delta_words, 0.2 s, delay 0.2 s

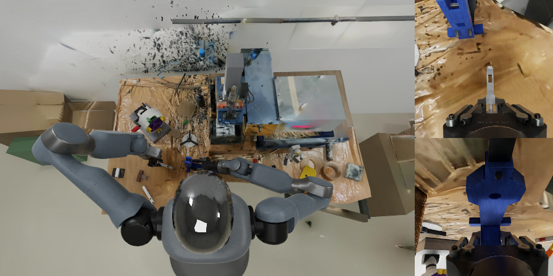R -108 1253 325, -85 49 19, -22 0 -98, 34. L -267 1246 324, 19 98 -6, -32 0 -95, 16. Camera 1283, -1 93 36, 100 1 0

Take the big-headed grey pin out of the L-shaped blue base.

R tipaway 0 close 16 L left 3 down 8 near 1 tipaway 0 close 16
